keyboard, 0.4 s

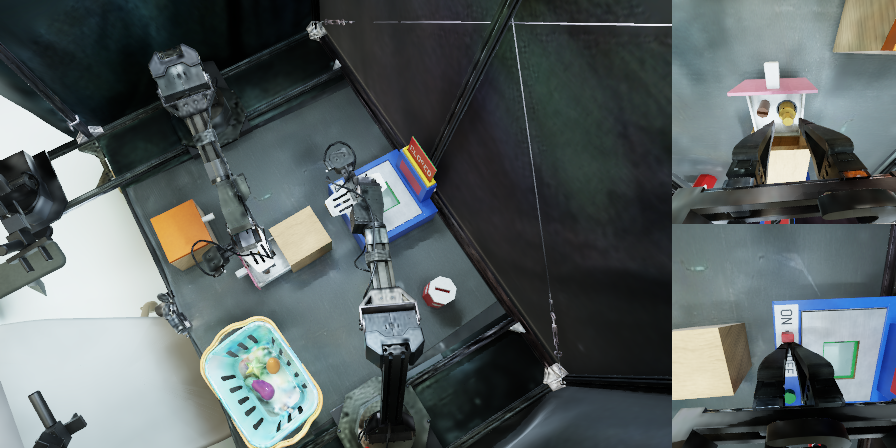R 36 1104 412, -17 94 29, 87 0 48, 0. L -181 1113 276, 1 100 -1, -55 2 83, 35. Camera 1193, 0 95 30, 100 0 0

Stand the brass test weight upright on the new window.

L> f2
